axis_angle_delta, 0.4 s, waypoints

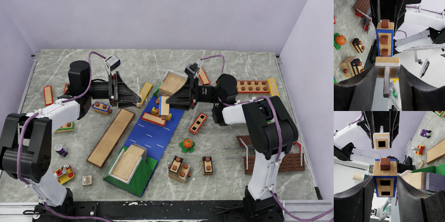R 315 -31 215, 5 100 6, 25 5 -97, 31. L 312 69 230, 8 -99 -7, -26 -9 96, 31. Camera -189 9 974, 52 -4 -85, -2 -100 3

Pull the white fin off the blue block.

right position: -0.5 0.7 -0.5; rotation: -0.21 0.72 0.66 1.7; gripper: 0.0
left position: -0.8 0.0 -0.1; rotation: -0.64 0.14 -0.76 2.5; gripper: 0.0
